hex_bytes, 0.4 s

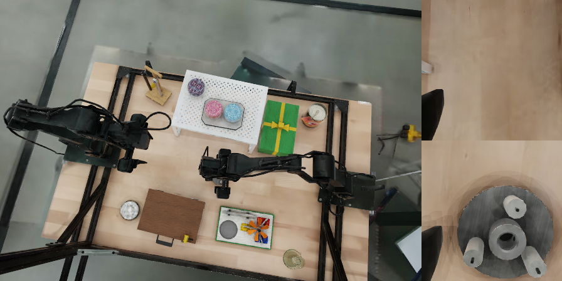R 38 1120 169, -17 98 1, 6 0 100, 78. L -214 928 229, 46 88 -9, -19 0 -98, 79. Camera 1147, 0 96 27, 100 0 0

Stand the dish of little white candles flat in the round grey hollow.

7FB7F886380080080003780080080080080080002C
